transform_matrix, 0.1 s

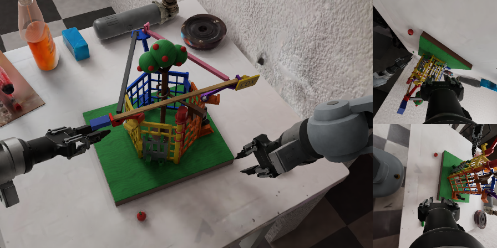R 397 -152 78, 40 24 -88, 88 16 44, 30. L 570 123 116, 26 -91 -32, 82 38 -43, 36. Camera 66 184 845, 51 -28 -81, -38 -92 8
right matrix: -0.248 0.884 0.397 0.397 0.957 0.159 0.244 -0.152 0.153 0.440 -0.885 0.078; gripper: 0.030
left matrix: -0.512 0.820 0.258 0.570 0.154 0.383 -0.911 0.123 -0.845 -0.426 -0.322 0.116; gripper: 0.036

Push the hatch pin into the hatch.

right matrix: -0.219 0.916 0.336 0.396 0.970 0.168 0.173 -0.181 0.102 0.364 -0.926 0.075; gripper: 0.029
left matrix: -0.512 0.820 0.257 0.570 0.154 0.382 -0.911 0.123 -0.845 -0.427 -0.322 0.116; gripper: 0.037
